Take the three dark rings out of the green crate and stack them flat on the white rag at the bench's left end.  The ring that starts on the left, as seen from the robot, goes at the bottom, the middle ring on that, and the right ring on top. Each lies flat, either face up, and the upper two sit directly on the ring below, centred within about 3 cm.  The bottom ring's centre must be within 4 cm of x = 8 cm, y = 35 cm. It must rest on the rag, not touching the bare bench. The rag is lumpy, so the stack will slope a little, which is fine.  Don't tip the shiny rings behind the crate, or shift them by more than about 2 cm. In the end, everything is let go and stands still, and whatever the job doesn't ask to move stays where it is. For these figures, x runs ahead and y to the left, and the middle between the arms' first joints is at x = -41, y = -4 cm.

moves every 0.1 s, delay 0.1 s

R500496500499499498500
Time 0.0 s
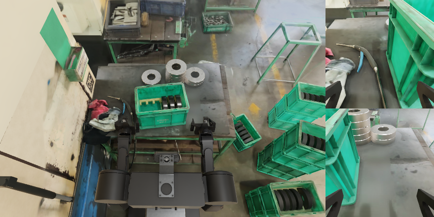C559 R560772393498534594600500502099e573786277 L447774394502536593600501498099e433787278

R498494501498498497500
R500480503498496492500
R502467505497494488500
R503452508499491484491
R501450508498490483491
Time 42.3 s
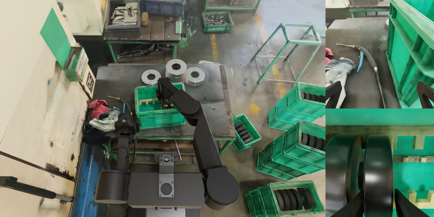C559 R502776425502599483401499487039e534699368 L447774394502536593600501498099e433787278

R500509499
R501506499
R501505499
R501505498
R501505498
R501505498499499500461
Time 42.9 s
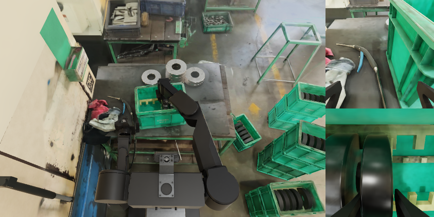C559 R502777425501599483401499487039e533700368 L447774394502536593600501498099e433787278

R501505498499499500461
R500505498499500500470
R500505498499500500469
R499504498499500500469
R499504497
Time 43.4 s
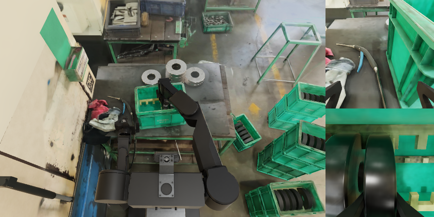C559 R503777425502599483401499487032e533700368 L447774394502536593600501498099e433787278

R499504498
R499504497
R499504497
R498504497
R499504498
R499504498
R499504497
R499504497
R499504497
R499504498
R499504498
R499504497
R499496502501500500490
R498488506502500500490
R499488506
R499489506
R499489506
R499489506
R499489506
R499489506
R499492504
R499493504
R499493504
R500493504
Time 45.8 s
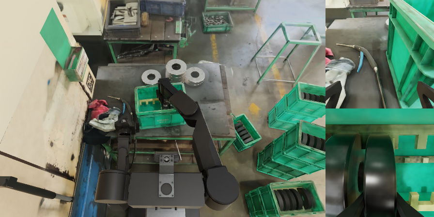C559 R503777425502598483401500487031e532700367 L447774394502536593600501498099e433787278

R501494504
R501494504
R501494504
R501494503
R501494503
R501494503
R501494503
R501495503
R501495503
R501495503
R501495503
R501493503
R501492502502500501490
R500490502
R498488501
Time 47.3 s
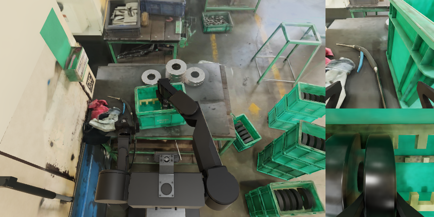C559 R503777425503599485401501487031e533700368 L447774394502536593600501498099e433787278

R499489501
R498489500
R498489499
R498489499
R498489500
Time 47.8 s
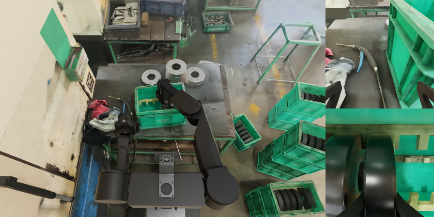C559 R503777425503599487401501486031e535699368 L447774394502536593600501498099e433787278

R498489501
R498489501
R498489501
R498489501
R498489501
R498489501
R498489501
R498489501
R498489501
R498489501
R498489501
R498489501
R498489501
R498489501
R498489501
R498489501
R498482505501500502490
R498474508503500502490
R498467512504500502490
R498460516505500502490
